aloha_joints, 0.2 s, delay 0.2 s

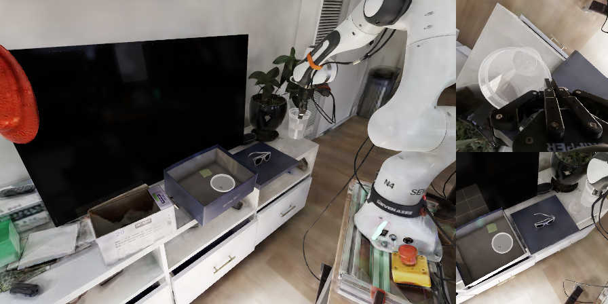R joints -62 26 12 -113 -11 147 -63, 399 -505 243, 4 -12 -99, -34 93 -13, 3. Camera 156 681 736, 41 -74 -53, -86 -50 3
[-1.087, 0.446, 0.202, -1.977, -0.200, 2.559, -1.099, 0.03]

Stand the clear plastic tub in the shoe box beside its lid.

[-1.078, 0.418, 0.209, -2.006, -0.197, 2.557, -1.086, 0.00]
